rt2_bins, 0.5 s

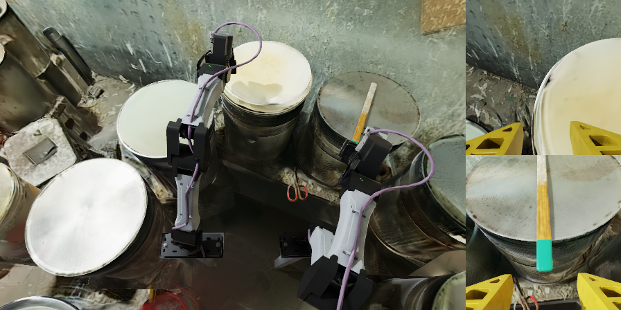R 261 -340 994, 74 -40 -54, -47 -88 0, 47. L 606 98 1048, 85 4 -52, 4 -100 -1, 34. Camera -122 45 1694, 46 2 -89, 0 -100 -2

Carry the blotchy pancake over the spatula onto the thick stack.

1 128 128 128 128 128 128 127 128 128 128 128 128 128 161
